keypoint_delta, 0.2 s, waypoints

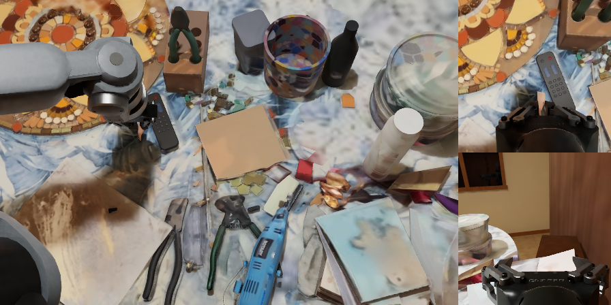R 467 836 130, 58 26 77, 80 2 -61, 102. L -178 930 462, -1 98 20, 100 1 2, 12. Camera 993, 0 92 40, 100 0 0

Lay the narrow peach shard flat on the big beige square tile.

L534496503492500499516500502
